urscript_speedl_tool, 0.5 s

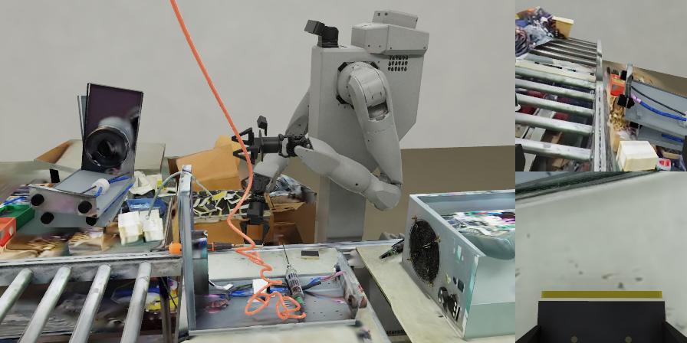R -14 831 1518, -7 82 -56, -99 0 13, 63. L -75 451 1487, -100 -1 -10, -9 -26 96, 89. Camera 914, 0 34 94, 100 0 0

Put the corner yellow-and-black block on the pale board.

speedl(in_tool([-0.018, 0.003, 0.049, 0.00, 0.00, 0.00]), a=5) # right
rq_move(93) # right
speedl(in_tool([0.000, 0.000, 0.000, 0.00, 0.00, 0.00]), a=5) # left
rq_move(2) # left
